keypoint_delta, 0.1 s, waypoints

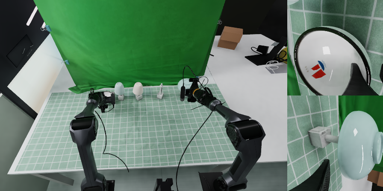R 291 692 626, -1 57 82, 2 -82 57, 99. L -293 818 598, -5 90 44, 11 44 -89, 32. Camera 855, -2 77 63, 100 2 0

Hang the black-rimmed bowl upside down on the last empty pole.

R500499501500505494500499502 L500500500497490522501504489
